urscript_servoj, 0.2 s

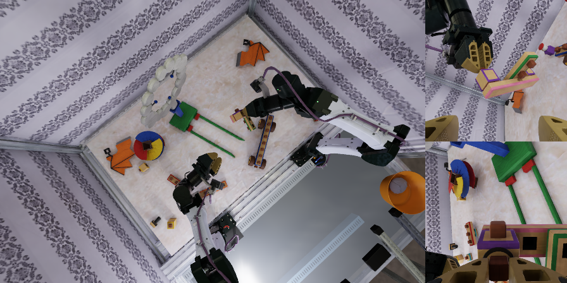R joints 16 76 71 -38 -29 45, 328 -119 254, 46 65 -61, -6 -66 -75, 13. L joints -10 84 31 58 76 62, 264 81 232, 3 -100 2, -39 -3 -92, 55. Camera 259 98 950, 9 -6 -99, -65 -76 -1
servoj([0.2816, 1.3305, 1.2383, -0.6665, -0.5141, 0.7889]) # right
rq_move(221) # right
servoj([-0.1816, 1.4618, 0.5482, 1.0187, 1.3199, 1.0790]) # left
rq_move(108) # left

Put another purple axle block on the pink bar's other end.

servoj([0.2543, 1.2576, 1.2137, -0.4582, -0.7517, 0.9676]) # right
rq_move(254) # right
servoj([-0.2224, 1.5105, 0.5796, 1.0908, 1.3437, 1.2776]) # left
rq_move(107) # left
